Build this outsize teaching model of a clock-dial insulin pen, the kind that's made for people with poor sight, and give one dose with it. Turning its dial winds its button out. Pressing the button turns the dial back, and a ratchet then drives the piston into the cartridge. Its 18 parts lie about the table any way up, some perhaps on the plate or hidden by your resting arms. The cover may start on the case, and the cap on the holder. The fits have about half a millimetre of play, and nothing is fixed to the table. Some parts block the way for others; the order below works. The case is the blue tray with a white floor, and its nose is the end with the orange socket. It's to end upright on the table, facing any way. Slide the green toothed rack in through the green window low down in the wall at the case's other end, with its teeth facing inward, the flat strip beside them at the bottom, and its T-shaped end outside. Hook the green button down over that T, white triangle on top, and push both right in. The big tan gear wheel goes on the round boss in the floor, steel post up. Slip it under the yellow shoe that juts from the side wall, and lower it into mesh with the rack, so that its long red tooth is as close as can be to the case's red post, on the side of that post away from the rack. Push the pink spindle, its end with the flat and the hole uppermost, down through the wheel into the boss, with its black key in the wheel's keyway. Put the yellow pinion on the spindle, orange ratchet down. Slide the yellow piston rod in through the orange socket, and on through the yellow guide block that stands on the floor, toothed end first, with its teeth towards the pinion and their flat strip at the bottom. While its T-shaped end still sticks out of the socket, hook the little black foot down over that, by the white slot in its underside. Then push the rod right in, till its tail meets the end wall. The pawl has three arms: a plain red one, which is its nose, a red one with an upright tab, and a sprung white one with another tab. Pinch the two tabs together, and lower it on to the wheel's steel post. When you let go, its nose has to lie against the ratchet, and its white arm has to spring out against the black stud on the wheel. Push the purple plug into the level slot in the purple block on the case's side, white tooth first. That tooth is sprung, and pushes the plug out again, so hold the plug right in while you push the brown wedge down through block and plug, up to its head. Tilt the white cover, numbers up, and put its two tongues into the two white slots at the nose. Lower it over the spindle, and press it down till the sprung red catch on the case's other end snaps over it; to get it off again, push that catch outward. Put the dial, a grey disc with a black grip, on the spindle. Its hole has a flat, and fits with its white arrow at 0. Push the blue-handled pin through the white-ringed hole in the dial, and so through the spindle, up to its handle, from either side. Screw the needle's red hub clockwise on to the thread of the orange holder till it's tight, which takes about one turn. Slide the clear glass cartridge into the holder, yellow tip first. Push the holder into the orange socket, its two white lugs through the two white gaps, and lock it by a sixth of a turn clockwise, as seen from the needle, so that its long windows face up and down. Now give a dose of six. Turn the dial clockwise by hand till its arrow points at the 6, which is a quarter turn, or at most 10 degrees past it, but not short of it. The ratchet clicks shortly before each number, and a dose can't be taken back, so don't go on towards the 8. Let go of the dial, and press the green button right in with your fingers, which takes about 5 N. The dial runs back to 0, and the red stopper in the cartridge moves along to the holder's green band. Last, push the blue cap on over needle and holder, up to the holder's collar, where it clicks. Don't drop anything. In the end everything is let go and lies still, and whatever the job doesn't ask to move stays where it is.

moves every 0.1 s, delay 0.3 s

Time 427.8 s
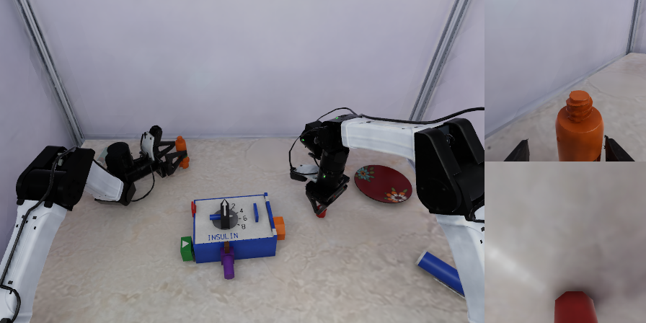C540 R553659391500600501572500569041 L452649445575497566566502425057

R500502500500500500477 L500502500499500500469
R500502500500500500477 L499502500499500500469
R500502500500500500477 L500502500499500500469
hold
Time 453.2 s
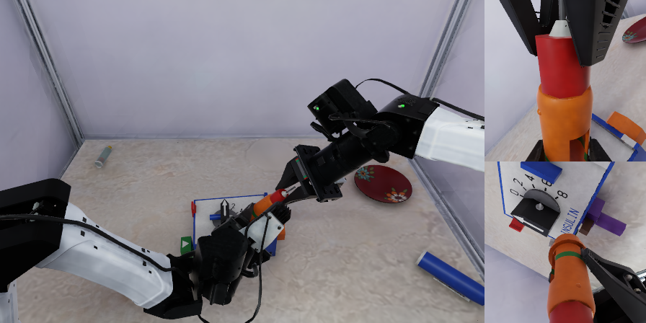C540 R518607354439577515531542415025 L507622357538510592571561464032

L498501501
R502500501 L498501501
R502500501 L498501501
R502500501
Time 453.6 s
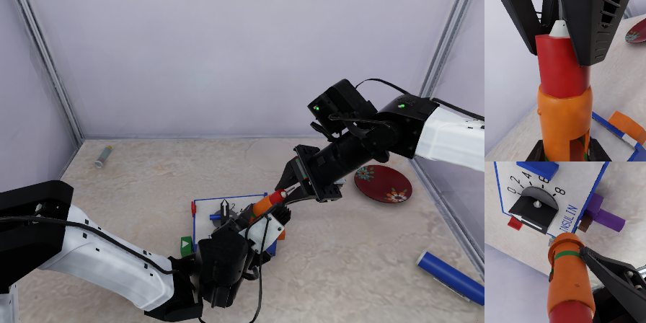C540 R517607353438577514530540414025 L507622357536509593572561466032

R502500501 L499502500
R502501501 L499502499
R502501501 L499503499
R501502501 L499503500
R501502501 L499503500
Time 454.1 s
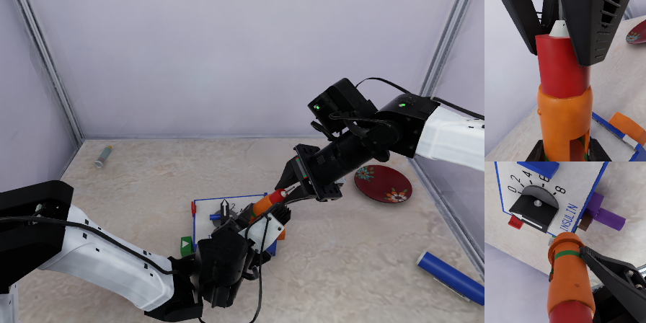C540 R517607353438577514530540413025 L507621357536508593572561466032

L499503500502495500490
R501502501 L499503500506490499490
R501502501 L499503500509486498490
R500502501 L497502502511483498490
R499500502 L495500503509486501490
R498499503501501501506 L495499502506491503490
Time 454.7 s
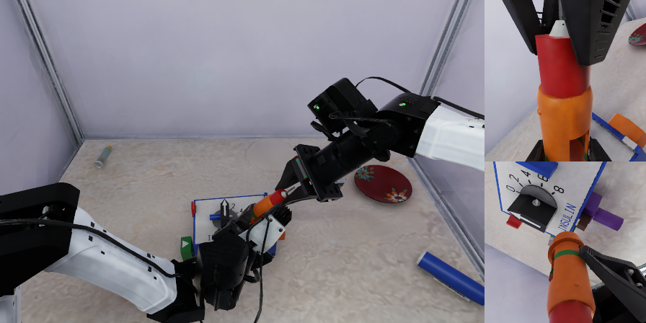C540 R518607353439578514531540414026 L507621356533505594575560470032

R498499503 L495498502503494504490
R498500503 L496499502501496504490
R500501502 L498501502501498503490
R501501502 L499502501500498503490
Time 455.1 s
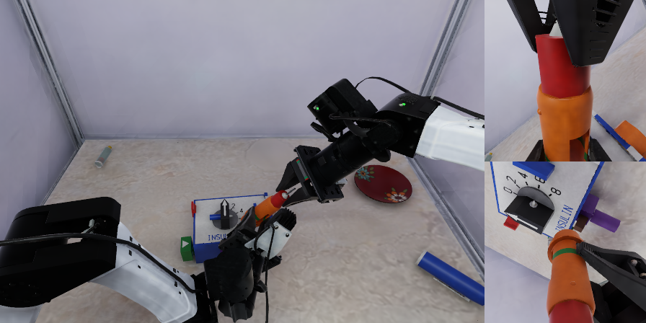C540 R518607352439578514532540414026 L508622356523497597579559483032

R501502501
R501502501 L500502501
R501502500 L501502501
R501502500 L501503501
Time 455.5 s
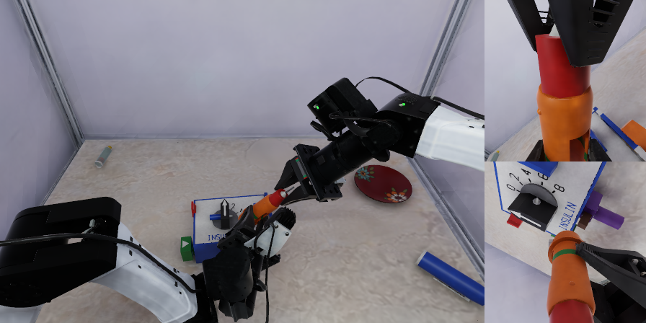C540 R517607353438577514530540414026 L507621356521496598578560486032

R501502500 L501502501
L501502501
L501502501
L501502501
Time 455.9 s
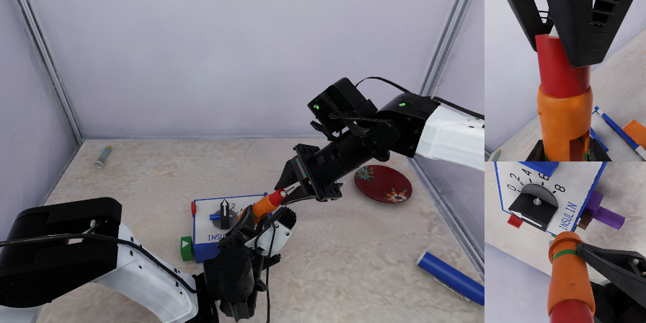C540 R517606353438577514530540414026 L507621356520496598578561486032

R500502500500499500518 L501502500
R500502500500499500518 L501502500
R500502499500499500514 L502501500
L505496499501505497490
L507494498501505496490
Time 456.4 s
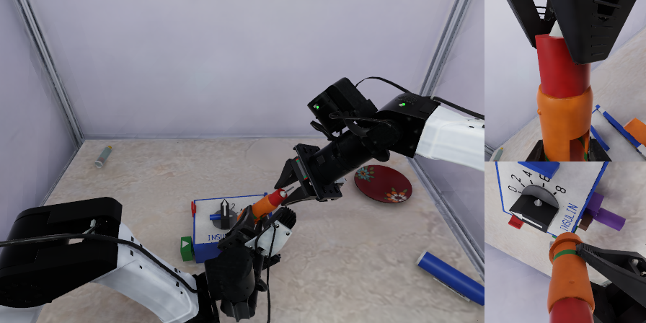C540 R517607353438577515530540414036 L506622357517497598577562488032

R501502500 L507493498502505496490
R501502499 L506494498501505496490
R501502499 L504494498501504496490
R509492497 L502496498501503497490
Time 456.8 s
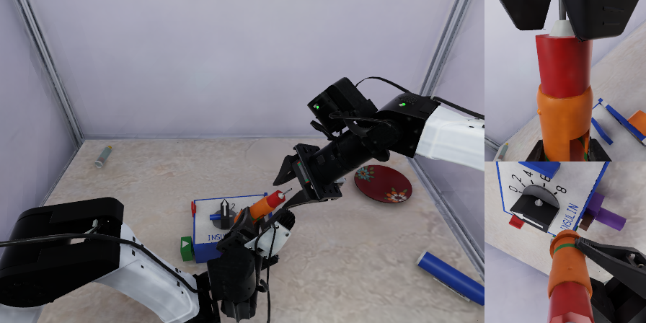C540 R517606353438577515530541414043 L505623357516498599576564489032

R518482496 L500497499
R526471493 L499498499
R530460489 L498500499
R525460490506493503500 L498501499
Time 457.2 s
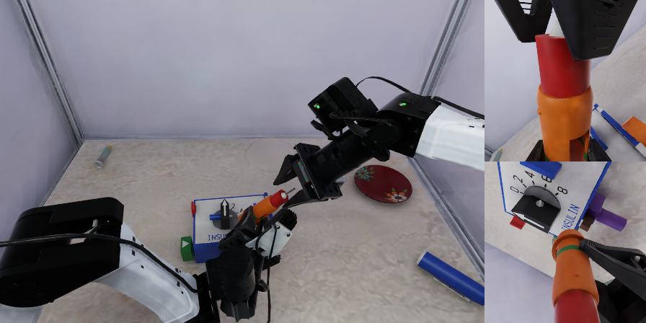C540 R518607354438577515530541414043 L507622357520497598577562486032

R522469491510488505500 L498501500
R519481493513483506500
R516487495515481506500
R513491496516479506505 L506491504503505503490
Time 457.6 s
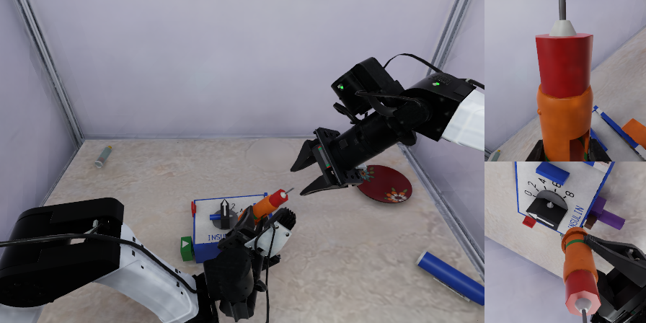C540 R526598354438576518529544415043 L507622357520496598578561486032

R510490498518478507505 L512482508506511505490
R508487499519477508506 L518474510509516508490
R508486499520477509500 L520468511511519509490
R508485498520477510500 L523461509512521508490
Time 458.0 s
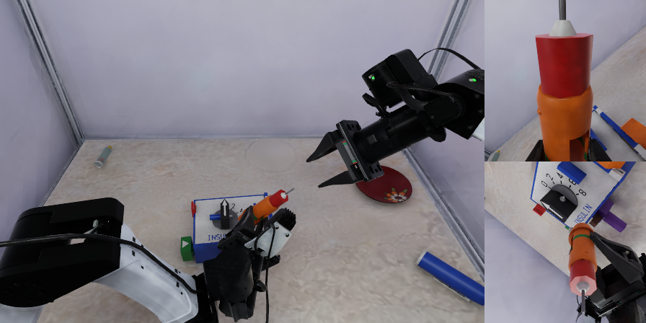C540 R532594355432571520537557427046 L507622357522496597577562485032

R508485497520476510500 L525458506513523508490
R508485496521476510500 L527459505513524508490
R507484496521476510500 L528461504513524510490
R503488493515481508500 L523471501510518508490
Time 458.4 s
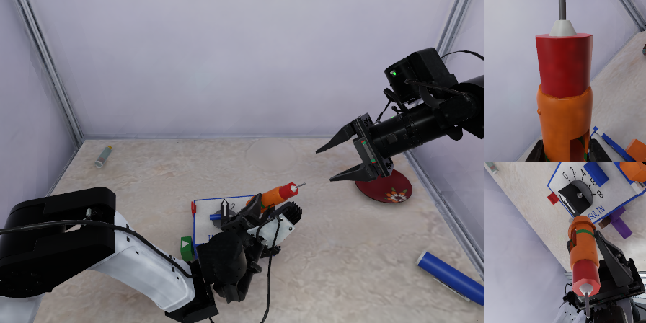C540 R537591358424563519544570444050 L512617361538491592570568478032

R499491491510486506500 L523471500510517507490
R496494490505490504500 L522469500509515506490
R496496491502493503500 L521465502510515505490
R497497492501495503500 L515465503508510502490
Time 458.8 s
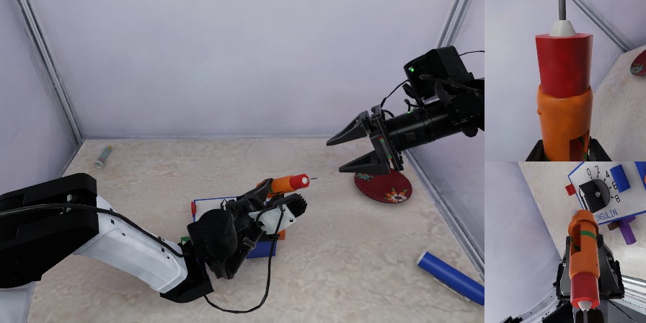C540 R541588359418555517547581465050 L517611364555488582559575471032

R497498493500496502500 L513465502508509501490
R498498494499497502500 L512468500507508501490
R499499495 L512469501507508501490
R499500496 L509468503507507500490
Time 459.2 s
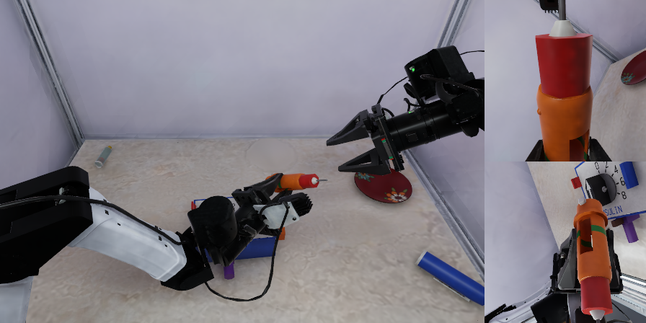C540 R540587358416553515547583470050 L521608364566488574551580468032

R500501497 L508466503507507499490
R500501498 L508466503507507499490
L508466502507506499490
L506468501507504498490
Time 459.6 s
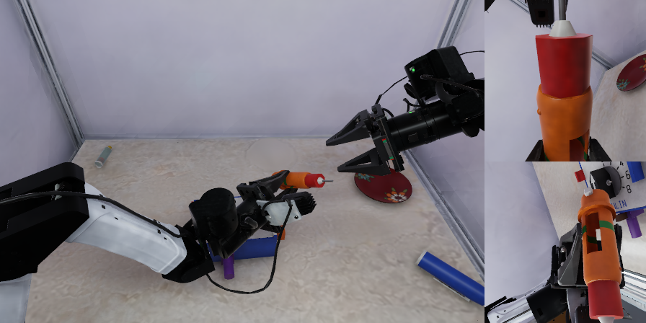C540 R539586357415551513546584471050 L524607365572489569546582466032

L504470500506502497490
L502472500505501497490
L501472501505500497490
L501472501505500496490
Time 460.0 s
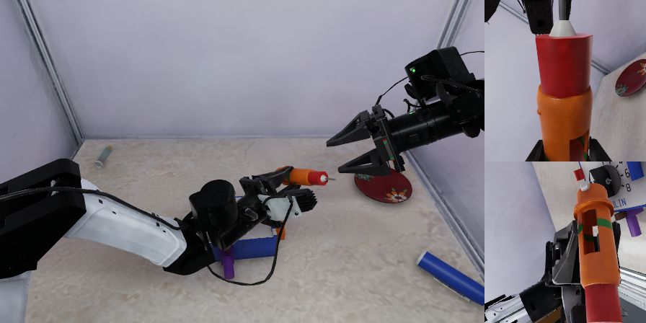C540 R539586357415551512546584471050 L525605365575489565542584465032

L501471501505499496490
L500473501504499496490
L499481501503499497490
L499492501
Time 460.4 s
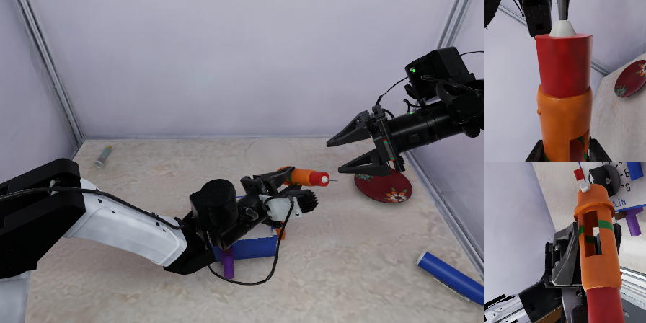C540 R540587357415551512546584471050 L526604365576488564542584466032

L500503501
L501507502
L501507501
L500507501
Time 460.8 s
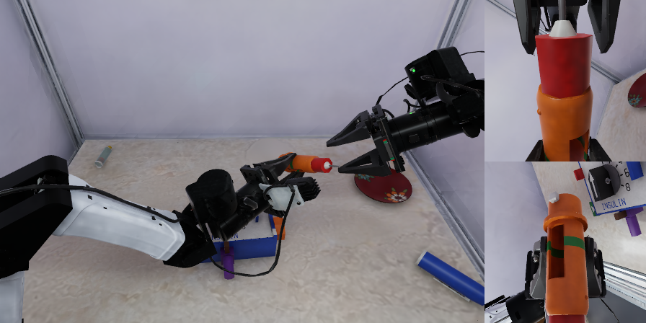C540 R540587357415551512546584471050 L526596365575483563545584469032

L500507501
L500506501
L500506501
L500506501
L501506501
L501506501
R492505501501500499500 L501506501
R484508501502500498500 L501506501
R479509501503500498500 L501505500
R479507503504500499500 L501505500
R486503507504501500500 L500503500
R489503509503502500500 L500502500
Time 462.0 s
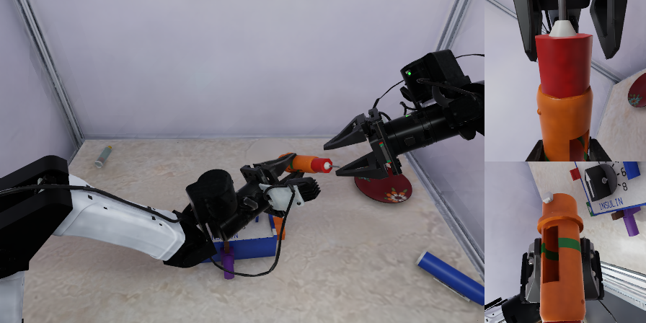C540 R538588356416553512548583470050 L526597365575483563545584469032

R489503509503502500500
R487505507
R487507507
R489506507
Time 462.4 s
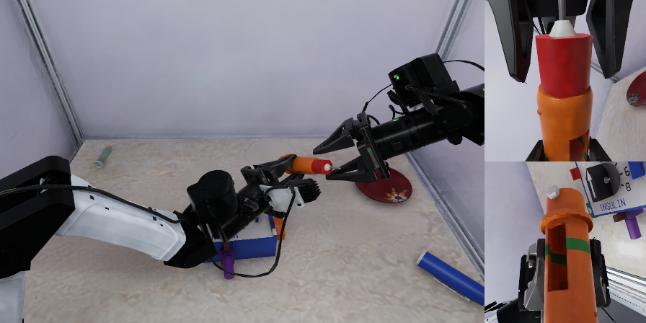C540 R534590356416553513549583472051 L526597365575483563545584469032

R489506508
R489507508
R490507507
R492506506
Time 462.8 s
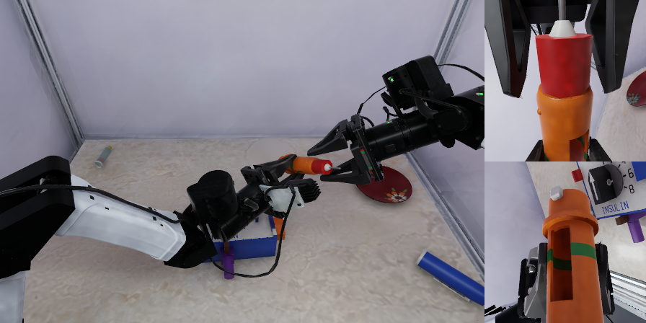C540 R532591356417553514549583472051 L526597365575483563545584469032

R494504506
R494503505
R494503505
R494503505
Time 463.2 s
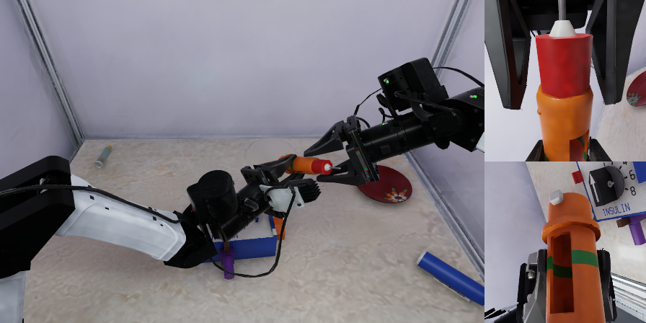C540 R530591357417554514548583472051 L526597365575483563545584469032

R495503505500499501460
R497502503500499501460
R499499501501500501463
R499498500501499501470
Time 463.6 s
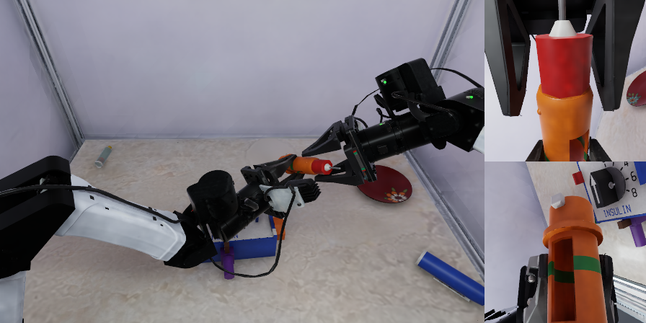C540 R530592357417554514549583472044 L526597365575483563545584469032

R499498500501499501470
R499498500501499501470
R499498500
R499498500
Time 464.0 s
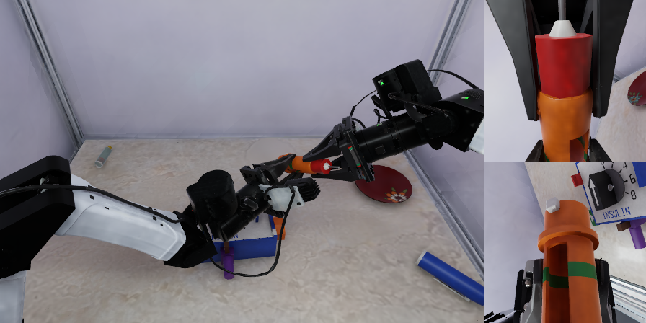C540 R529593358417554514549583472032 L526597366575483564545584469032

R499498500
hold
R499498500
R499498500
hold
hold
R499498500
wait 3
R500498499
R500498499 L500501500500501500516
R500498499 L500501500500501500516
R500498499 L500501500500501500515
R502502499
R502503499
R502503499
R502503499
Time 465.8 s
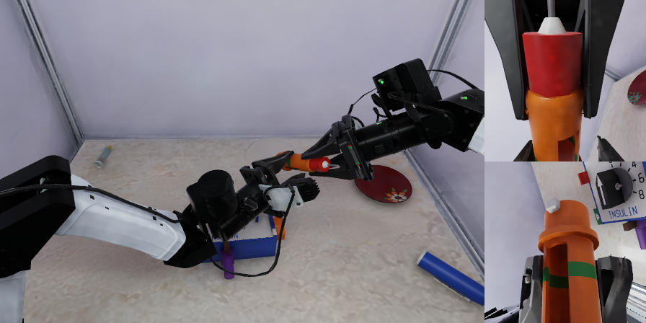C540 R528592358416552514547584474032 L526598366575483564545584469046

R502502499
R502502499 L494502492
R502502500 L486503486
L477504479
R500497503 L471499476
R499495503 L466496489497496496500
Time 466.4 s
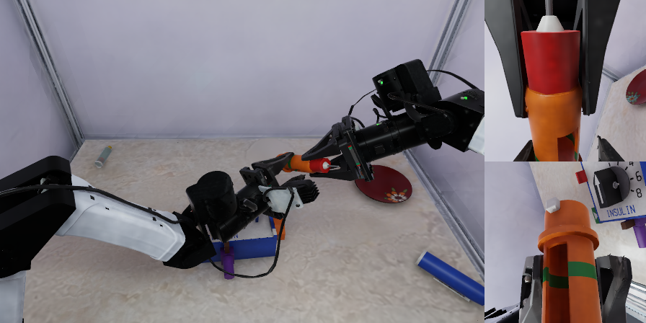C540 R529593358416553513548583472032 L525599365576484563544584469046

R500496502 L462490505495492492500
R500497501 L458483518494490487500
R500497500 L465478519496490486500
R501498500 L462481523495489486500
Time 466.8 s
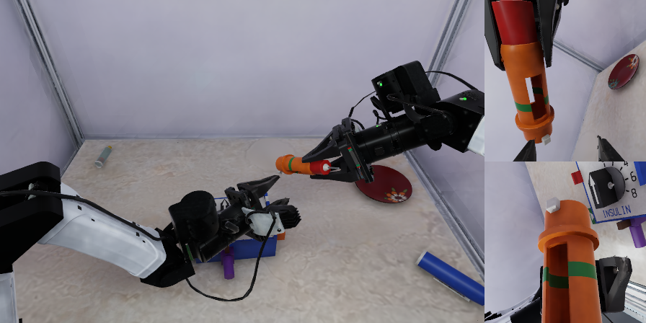C540 R529593358416553513549583472032 L518609359578492562537586465046

R501498500 L461483522494489486500
R501498500 L456487523493489486500
R500498500 L464482520495490487500
R500498500 L465481520495490486500
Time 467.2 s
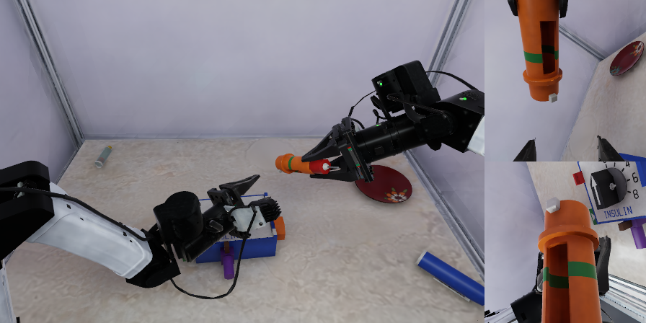C540 R529593358416553514548583473032 L509612364573494568542582461046

R500498500 L465484519495490486500
R501498500 L458489522493489486500
R501498500 L466486519496490488500
R500498500 L466485519496491488500
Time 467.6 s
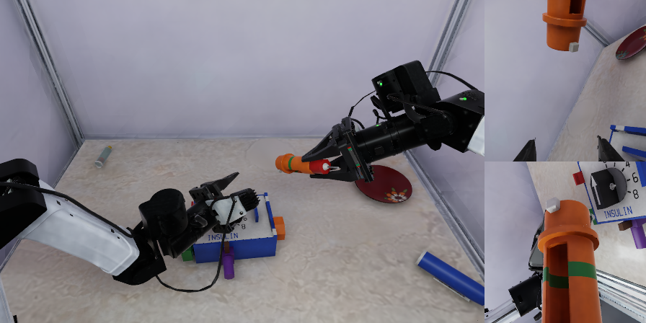C540 R529593358416553514548583473032 L499615370567498574549576458046

L466486519495491487500
L459491522494490487500
L467489519496491489500
L470491517495492490500
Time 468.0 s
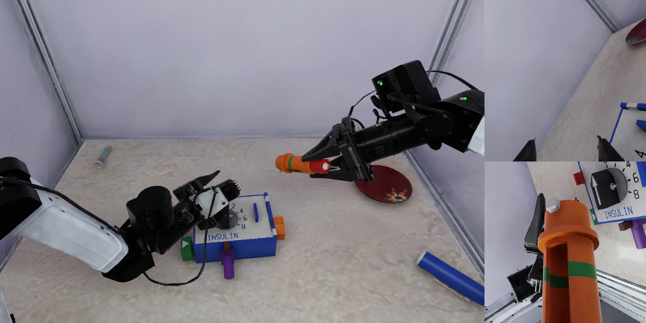C540 R529593358416553514548583473032 L489618375560501580556570457046

L471492516495493490500
L464496519493492489500
L469495516495493491500
L470497516494493491500
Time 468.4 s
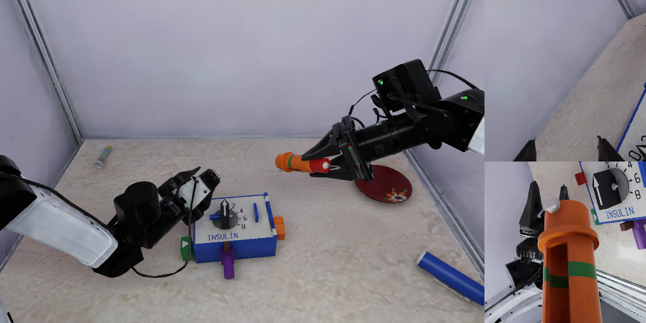C540 R529592358416553514548583473032 L478621382553504585564564457046

L471497516493493491500
L465499520492492491500
L471496516495493492500
L471498516494493493500
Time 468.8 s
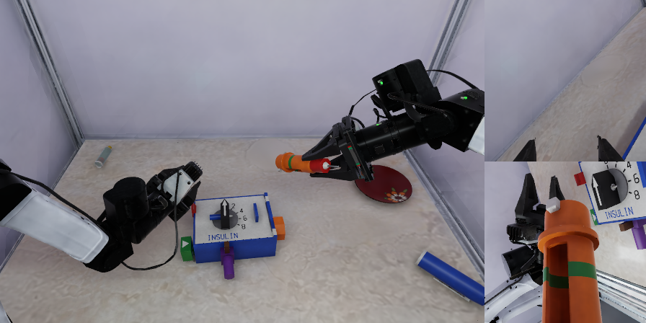C540 R529593358416553514548583473032 L469624387546508588571557458046

L471500515494494492500
L465502520492493492500
L471498517495493493500
L473499516494494493500
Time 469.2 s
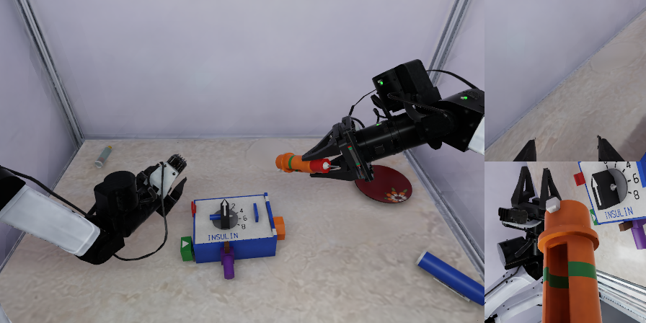C540 R529593358416553514548583473032 L459627392540514591576550459046

L474498517494494492500
L468500522493493492500
L472495521496493493500
L475494523496493493500
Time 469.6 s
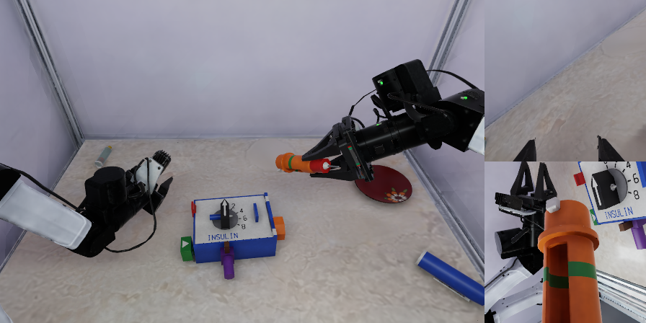C540 R529593358416553514548583473032 L449632397534521592581543460046

L476496524496494493500
L470500528494493492500
L474500524495493494500
L474502524494493494500
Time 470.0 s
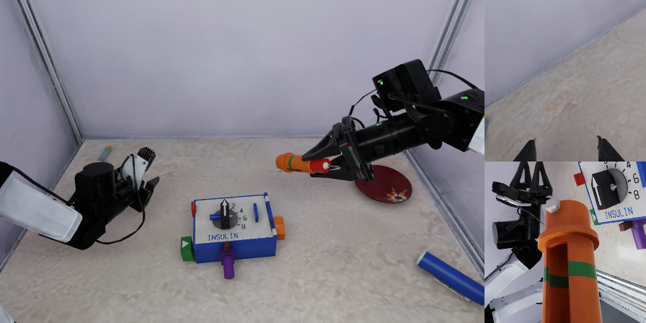C540 R529593358416553514548583473032 L439635401528527592586536463046

L475502524494494494500
L468503529493493493500
L472500524495493495500
L473501523495493495500
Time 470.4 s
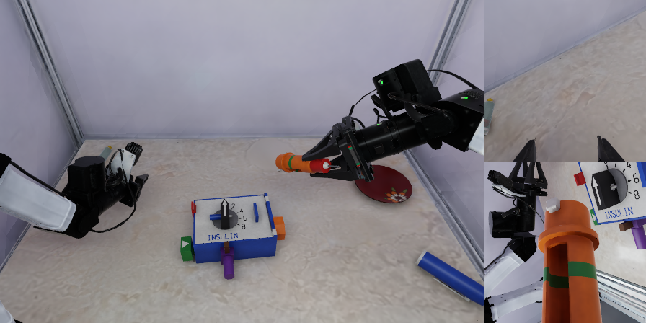C540 R529592358416553514548583473032 L430639406523534591590529467046

L474502523494494495500
L468504528493493494500
L472501524495493495500
L471502523494493495500
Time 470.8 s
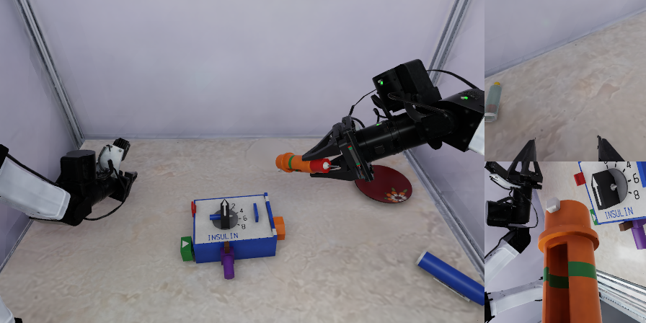C540 R529592358416553514548583473032 L421642412518540590593523471046

L472504523493493495500
L467505528492492494500
L471501523495493495500
L470503521494493495500
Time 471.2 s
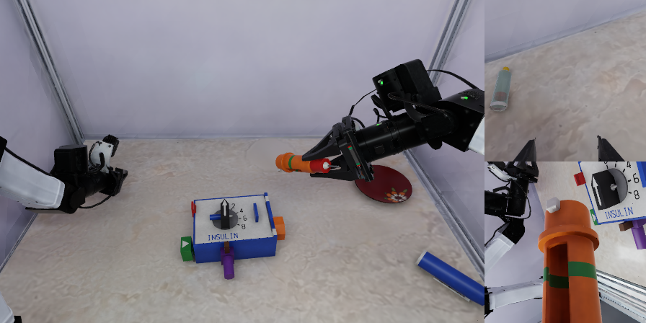C540 R529592358416553514548583473032 L412646417514547587596517476046

L471505521493493495500
L467505526492493495500
L470502523494493496500
L474502518494494496500
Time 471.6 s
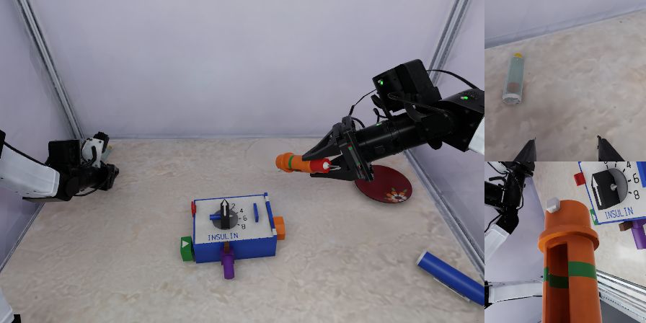C540 R529592358416553514548583473032 L403650423510553584598510482046

L480501515495495496500
L483500516496496497500
L482498515497495497500
L483496513498496498500
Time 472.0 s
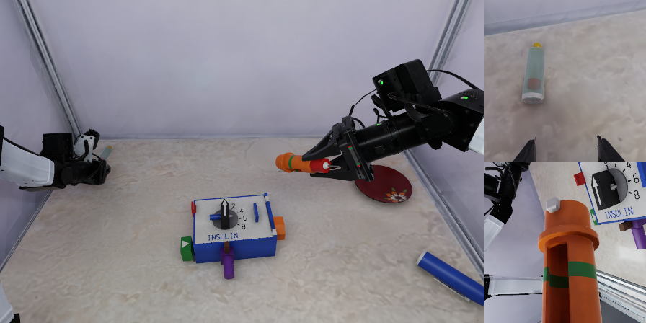C540 R529592358416553514548583473032 L394653428507559580599506488046

L486495513499496498500
L488493513499497499500
L488493513500497499500
L489493512500497499500
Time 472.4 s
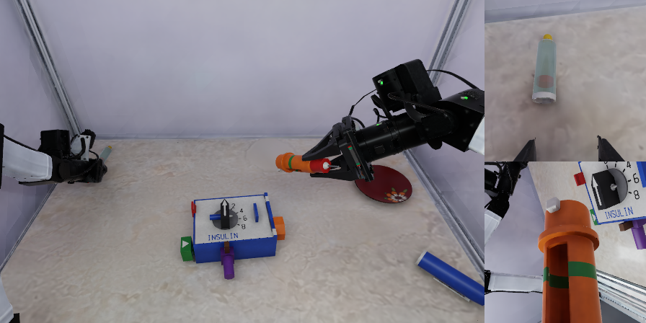C540 R529592358416553514548583473032 L390656430506563577600502491046

L488493512500497499500
L490492511
L492490510
L494489509
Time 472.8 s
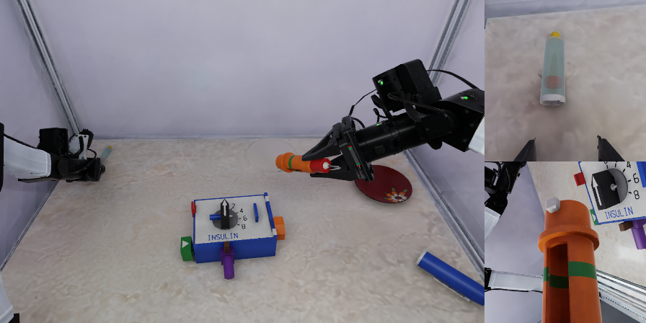C540 R529592358416553514548583473032 L388657432505565576600501493046

L495488509
L495488509
L495487510503499500500
L495489509503499500500
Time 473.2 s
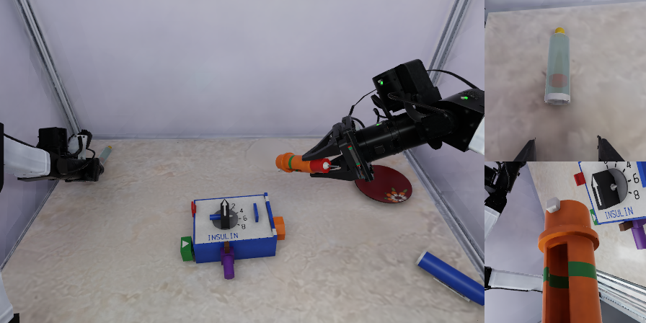C540 R529592358416553514548583473032 L387658432505566575600500493046

L497493505
L499499501
hold
L501502499
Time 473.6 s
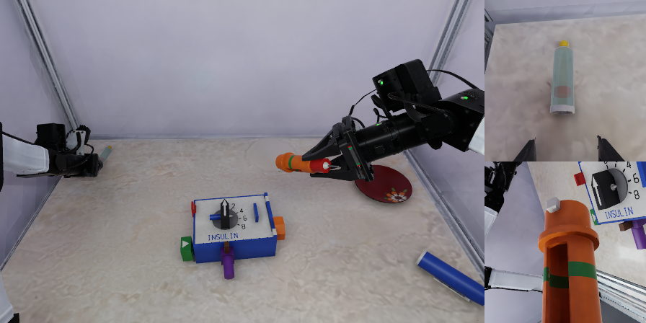C540 R529592358416553514548583473032 L385655434504564576600500494046

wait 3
L500508509500501501500
L500513517499502501500
L500516523500503501500
L501511518500503501500
L503506514501503501500
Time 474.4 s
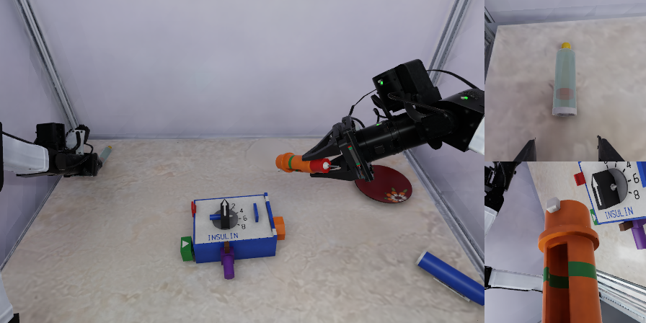C540 R529592358416553514548583473032 L385656435504565576600500495046

L504502513501503501500
L505500514502503501500
L505502512501503501500
L505503509500503501500
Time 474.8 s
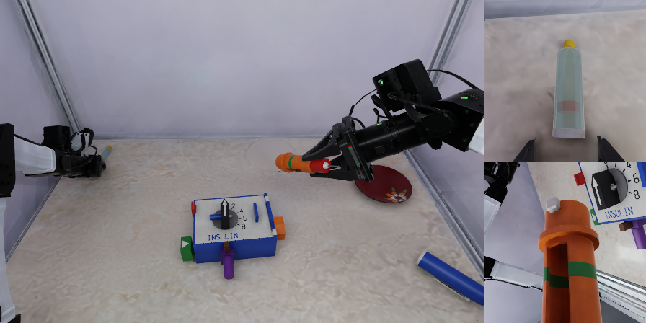C540 R529592358416553514548583473032 L384661440505566575600499494046

L504501507
L504501507
L504501508
L505502508
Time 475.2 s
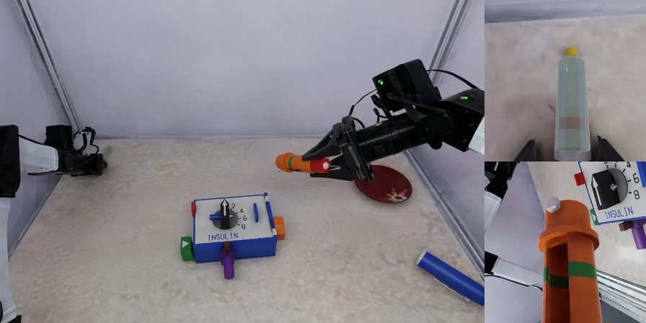C540 R529592358416553514548583473032 L384663443506565576600499493046

L505502506
L505502503
L506502501
L506502501
